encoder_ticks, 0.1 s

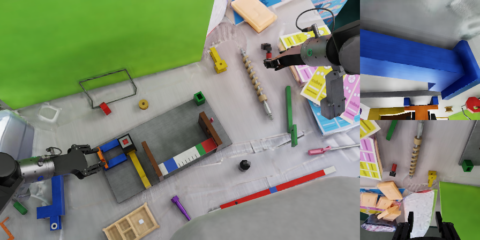R joints 110 79 -129 -120 -63 -34 37, 422 -284 245, 50 8 -86, -16 99 0, 38. L joints -61 56 109 -70 134 17 40, 379 213 61, 10 -71 -70, 99 14 0, 37. Camera 117 64 928, 32 -11 -94, -32 -95 0
3299,2943,585,683,1331,1665,2472,38,1353,2680,3290,1250,3575,2239,2501,37

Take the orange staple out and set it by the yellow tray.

3299,2943,585,683,1331,1665,2472,38,1350,2677,3295,1254,3573,2241,2500,0
